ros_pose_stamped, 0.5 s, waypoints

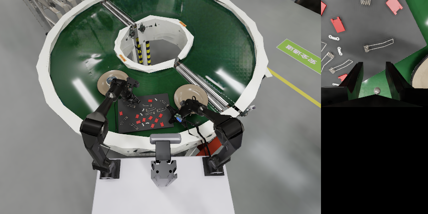R 255 -67 29, -2 45 -90, 73 62 29, 0. L 385 178 89, 18 -8 -98, 53 85 2, 35. Camera -138 11 997, 46 -2 -89, -4 -100 0
right_pose: {position: {x: 0.2550, y: -0.0666, z: 0.0290}, orientation: {x: -0.383, y: -0.895, z: -0.206, w: 0.100}}
right_gripper: {position: 0.0000}
left_pose: {position: {x: 0.3854, y: 0.1777, z: 0.0892}, orientation: {x: 0.274, y: 0.957, z: -0.016, w: 0.097}}
left_gripper: {position: 0.0346}

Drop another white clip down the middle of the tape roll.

right_pose: {position: {x: 0.2545, y: -0.0684, z: 0.0179}, orientation: {x: -0.386, y: -0.895, z: -0.198, w: 0.100}}
left_pose: {position: {x: 0.3182, y: 0.1272, z: 0.0503}, orientation: {x: 0.490, y: 0.872, z: -0.001, w: 0.013}}
left_gripper: {position: 0.0350}
